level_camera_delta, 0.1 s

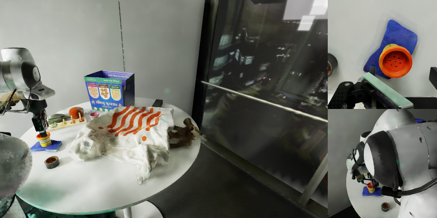R -517 420 598, 0 100 0, -49 0 87, 80. Camera 497, 1 44 90, 100 -2 0

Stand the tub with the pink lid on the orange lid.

R521454527500498500499
